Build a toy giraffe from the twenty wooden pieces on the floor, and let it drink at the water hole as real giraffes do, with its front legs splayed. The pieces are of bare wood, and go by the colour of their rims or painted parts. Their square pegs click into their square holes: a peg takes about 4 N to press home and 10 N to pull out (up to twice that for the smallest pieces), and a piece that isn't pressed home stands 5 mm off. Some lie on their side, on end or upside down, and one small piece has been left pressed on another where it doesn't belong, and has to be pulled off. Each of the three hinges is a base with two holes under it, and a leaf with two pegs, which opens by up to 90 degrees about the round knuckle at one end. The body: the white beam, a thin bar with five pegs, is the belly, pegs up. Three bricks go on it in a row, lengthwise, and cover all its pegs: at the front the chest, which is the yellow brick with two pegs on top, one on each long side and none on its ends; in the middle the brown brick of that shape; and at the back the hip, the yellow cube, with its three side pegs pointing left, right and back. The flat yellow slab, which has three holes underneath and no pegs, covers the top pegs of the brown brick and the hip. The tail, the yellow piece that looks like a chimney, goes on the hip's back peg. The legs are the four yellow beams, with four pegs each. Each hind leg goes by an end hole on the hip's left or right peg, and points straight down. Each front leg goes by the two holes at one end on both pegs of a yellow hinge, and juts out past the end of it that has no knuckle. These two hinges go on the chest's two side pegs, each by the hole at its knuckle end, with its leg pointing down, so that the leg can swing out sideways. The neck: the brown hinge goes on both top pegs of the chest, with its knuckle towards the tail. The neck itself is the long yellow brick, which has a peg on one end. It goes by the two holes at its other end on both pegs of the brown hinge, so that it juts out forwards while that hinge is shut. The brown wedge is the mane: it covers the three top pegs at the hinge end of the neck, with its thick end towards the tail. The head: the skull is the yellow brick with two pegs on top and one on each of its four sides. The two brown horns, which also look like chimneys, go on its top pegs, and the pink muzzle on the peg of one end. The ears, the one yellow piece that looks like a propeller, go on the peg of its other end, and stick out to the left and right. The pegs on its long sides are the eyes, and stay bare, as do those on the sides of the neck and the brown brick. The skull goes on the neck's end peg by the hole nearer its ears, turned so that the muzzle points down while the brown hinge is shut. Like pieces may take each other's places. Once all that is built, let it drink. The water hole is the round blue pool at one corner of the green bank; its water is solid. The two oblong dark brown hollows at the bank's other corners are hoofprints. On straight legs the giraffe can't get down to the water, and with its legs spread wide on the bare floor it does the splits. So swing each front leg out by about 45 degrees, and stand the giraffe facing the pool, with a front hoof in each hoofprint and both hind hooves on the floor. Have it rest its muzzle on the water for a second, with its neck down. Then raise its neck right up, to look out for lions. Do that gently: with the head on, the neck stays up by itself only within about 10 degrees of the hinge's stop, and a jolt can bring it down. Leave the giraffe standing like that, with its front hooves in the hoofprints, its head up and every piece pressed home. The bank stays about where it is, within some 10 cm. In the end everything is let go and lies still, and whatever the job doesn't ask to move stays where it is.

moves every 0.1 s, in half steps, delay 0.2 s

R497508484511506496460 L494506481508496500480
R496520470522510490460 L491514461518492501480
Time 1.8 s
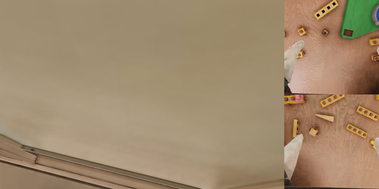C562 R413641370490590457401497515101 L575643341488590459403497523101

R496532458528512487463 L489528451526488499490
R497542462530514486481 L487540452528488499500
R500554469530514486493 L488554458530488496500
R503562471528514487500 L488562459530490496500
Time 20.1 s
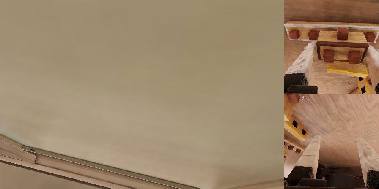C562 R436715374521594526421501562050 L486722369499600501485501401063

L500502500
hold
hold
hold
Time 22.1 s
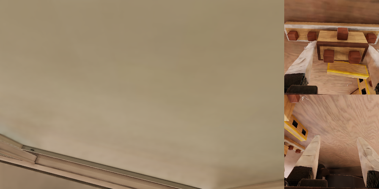C562 R436715374521594526421501562050 L486724369499600501485501401063

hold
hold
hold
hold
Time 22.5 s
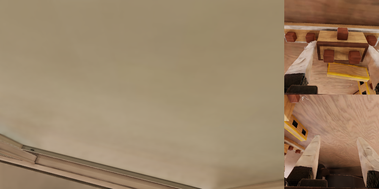C562 R436715374521594526421501562050 L486725369499600501485501401063

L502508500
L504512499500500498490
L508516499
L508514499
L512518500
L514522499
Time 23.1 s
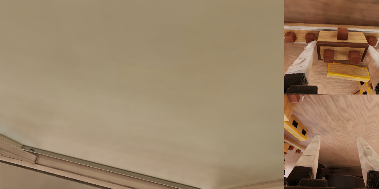C562 R436715374521594526421501562050 L486725369499600501485501401063

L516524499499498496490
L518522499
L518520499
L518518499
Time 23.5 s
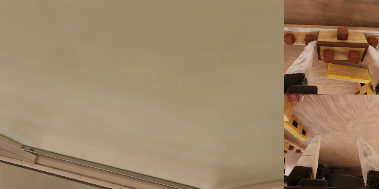C562 R436715374521594526421501562050 L486726369499600500485500401063

L518518499
L518518499
L518518499
L518518499
L518520499
L518520499
L518518499
L518518499
L518518499
L518518499
L518518499
L508510500500500498514
L500500502500500500509
R510496480496498503500 L496484501500500500506
R521492459493494505500 L489464498
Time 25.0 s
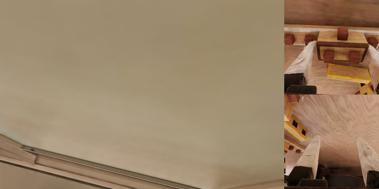C562 R436715374521594526421501562050 L486727369499600500485500401068

R541486425485492507500 L491446494
R552482397478490510500 L494434491
R553490404479490508500 L524446485
R545502424485494505500 L550460482
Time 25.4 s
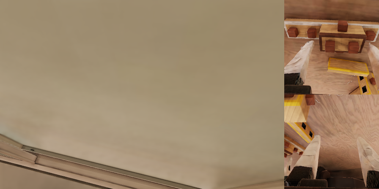C562 R440713367514596523418498557050 L485721369499600500485500401071

R523516459493498503500 L560476485
R507524482 L556484485
R498518500 L531490490
R496510503 L511494494
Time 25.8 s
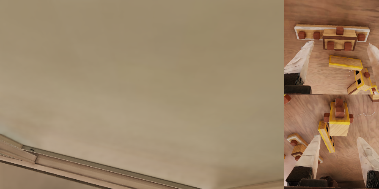C562 R447713354511598514416501554050 L493714368498600500485500401071

R498504500 L501498496
hold
hold
hold
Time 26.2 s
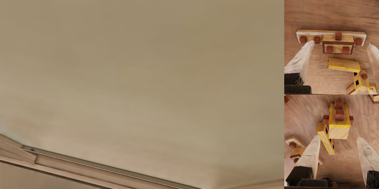C562 R447715354510598515416500555050 L495713367499600500485500401071

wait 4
R500514502
R499524504
R499522506500498502500
R501520504
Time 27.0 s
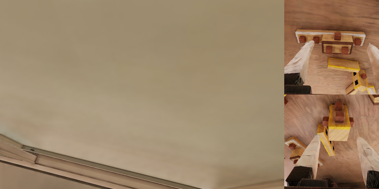C562 R447716354510598515416500555050 L495713367499600500485500401071

R502518500
R500518500
R498516500
R500516500
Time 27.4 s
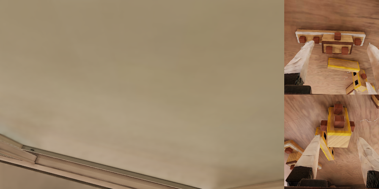C562 R447720355510598515416500554050 L495713367499600500485500401071

R500516500
R502514500
R500508500500500500460
R500502498500500500460
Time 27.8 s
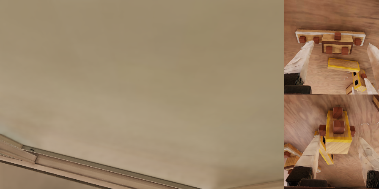C562 R447723355509598515416499554050 L495713367499600500485500401071

R500500498500500500464
R499500496498500500470
R500500498498500500470
R500500498500498500470
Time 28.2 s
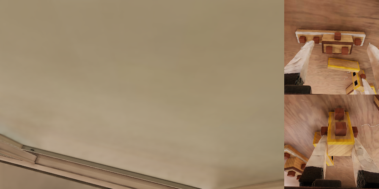C562 R447724355509598515416499554031 L495713367499600500485500401071

hold
hold
hold
hold
